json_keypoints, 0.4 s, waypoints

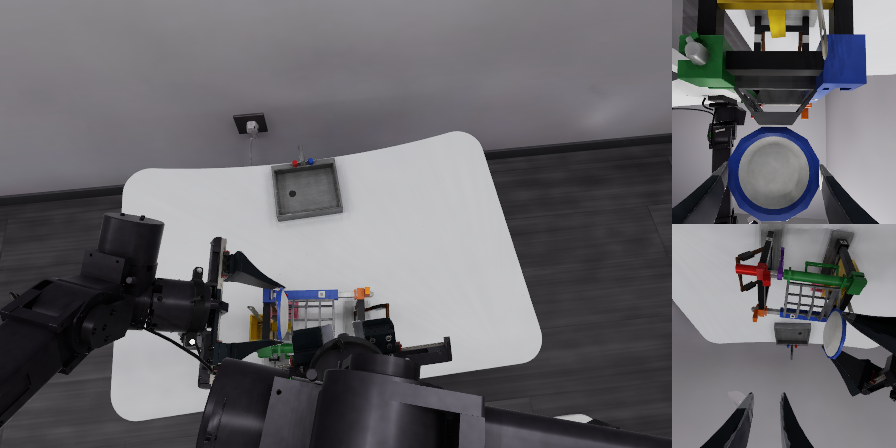R 196 -22 305, 50 -5 -86, 0 100 -6, 20. L 238 55 210, -10 -85 -51, 99 -11 0, 63. Camera 135 -7 743, 37 -5 -93, -13 -99 0
{"right": {"points": [135.9, -16.2, 408.9, 196.0, -42.2, 306.4, 196.0, -2.5, 304.1]}, "left": {"points": [249.9, 157.8, 271.1, 279.5, 50.6, 209.6, 196.5, 60.1, 209.9]}}

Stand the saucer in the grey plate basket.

{"right": {"points": [153.5, -27.8, 359.9, 200.6, -57.5, 250.9, 203.8, -9.8, 249.8]}, "left": {"points": [250.5, 158.0, 254.4, 260.3, 53.6, 192.3, 217.7, 58.4, 192.3]}}
